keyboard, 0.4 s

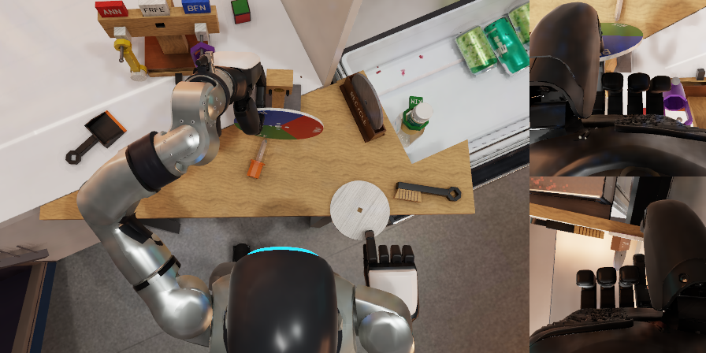R 203 866 26, -45 50 74, -14 -86 50, 33, tips -65 75 186, -70 126 191, -56 85 122, -74 95 116, -93 101 109. L -6 714 239, 45 87 -21, -14 -17 -98, 4, tips -23 -83 190, -25 -109 194, -29 -83 134, -49 -87 131, -70 -93 128. Camera 878, 0 98 18, 100 0 0

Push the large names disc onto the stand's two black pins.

R> x2 L> d1 f1 x4
